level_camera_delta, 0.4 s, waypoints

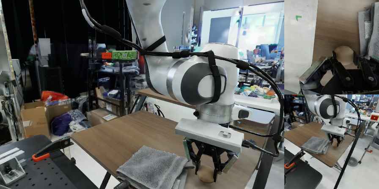R 179 342 407, 0 100 -1, -83 0 56, 43. Camera 373, 0 27 96, 100 0 0

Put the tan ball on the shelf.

R504396637509505492460
